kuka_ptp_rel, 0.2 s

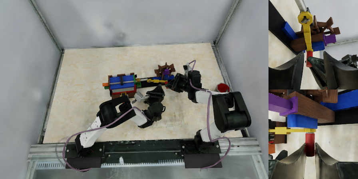R joints 7 86 32 20 -24 33, 354 -175 76, 71 49 -50, 7 -76 -65, 16. L joints -69 131 63 66 -71 -74, 320 -105 102, 100 4 -1, 2 -31 95, 36. Camera -194 7 963, 51 2 -86, -2 -100 -4

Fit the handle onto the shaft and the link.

R: PTP_REL {A1 -0.02, A2 -0.06, A3 -0.06, A4 0.00, A5 -0.03, A6 -0.01}
R: GRIP(1.4)
L: PTP_REL {A1 0.03, A2 0.06, A3 0.01, A4 -0.09, A5 0.12, A6 0.06}
L: GRIP(35.9)
